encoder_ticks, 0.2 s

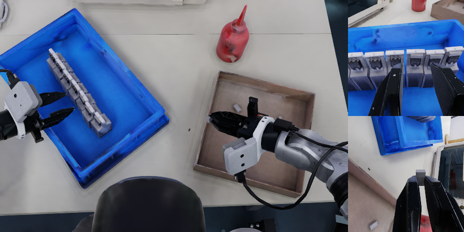R joints -53 -101 66 -17 5 -36 5, 259 -125 134, 45 77 -47, 51 21 83, 8. L joints -12 46 11 -5 -27 23 -63, 302 154 95, 50 -79 -35, -85 -53 0, 29. Camera -1 0 861, 34 -6 -94, -1 -100 6
1443,894,2794,1857,2110,1636,2109,8,1910,2576,2171,1993,1742,2306,1331,29

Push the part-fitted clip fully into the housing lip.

1464,937,2807,1826,2177,1674,2033,0,1910,2611,2232,1986,1657,2387,1293,31
